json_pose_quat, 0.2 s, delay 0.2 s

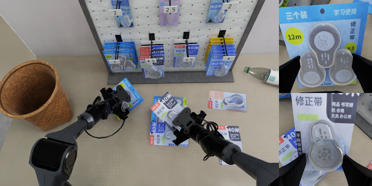R 321 -60 100, 57 39 -73, 71 -68 20, 65. L 424 211 83, 61 -15 -78, -66 -64 -40, 92. Camera 4 -2 927, 48 13 -87, 8 -99 -11
{"right": {"position": [0.321, -0.060, 0.100], "rotation": [0.056, -0.839, -0.398, -0.366], "gripper": 0.065}, "left": {"position": [0.424, 0.211, 0.083], "rotation": [0.073, -0.845, 0.421, -0.323], "gripper": 0.092}}

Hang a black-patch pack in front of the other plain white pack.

{"right": {"position": [0.392, -0.075, 0.102], "rotation": [0.045, -0.826, -0.205, -0.523], "gripper": 0.024}, "left": {"position": [0.435, 0.201, 0.124], "rotation": [0.036, -0.828, 0.172, -0.533], "gripper": 0.051}}
